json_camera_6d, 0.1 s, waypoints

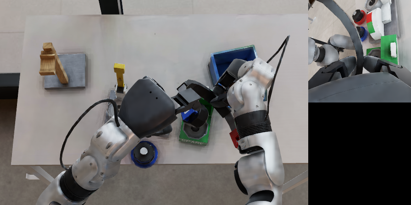R 131 0 950, -68 61 42, 7 -51 86, 9, tips -23 79 126, -23 96 123, -56 47 56. L 50 27 788, 56 14 82, 70 -61 -37, 53, tips 14 46 127, 13 108 132, 44 34 51. Camera 1029, 0 -34 -94
{"right": {"position": [0.131, 0.000, 0.950], "rotation": [-0.732, -0.611, -0.303, 0.071, -0.510, 0.857], "gripper": 0.009, "thumb": [-0.023, 0.079, 0.126], "index": [-0.023, 0.096, 0.123], "middle": [-0.056, 0.047, 0.056]}, "left": {"position": [0.050, 0.027, 0.788], "rotation": [-0.446, -0.778, 0.443, 0.698, -0.612, -0.372], "gripper": 0.053, "thumb": [0.014, 0.046, 0.127], "index": [0.013, 0.108, 0.132], "middle": [0.044, 0.034, 0.051]}}

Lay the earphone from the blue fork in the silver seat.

{"right": {"position": [0.134, -0.002, 0.949], "rotation": [-0.739, -0.607, -0.291, 0.086, -0.513, 0.854], "gripper": 0.000, "thumb": [-0.023, 0.079, 0.126], "index": [-0.023, 0.097, 0.123], "middle": [-0.056, 0.047, 0.056]}, "left": {"position": [0.058, 0.028, 0.791], "rotation": [-0.372, -0.794, 0.481, 0.684, -0.585, -0.437], "gripper": 0.059, "thumb": [0.013, 0.047, 0.127], "index": [0.013, 0.107, 0.132], "middle": [0.044, 0.034, 0.051]}}
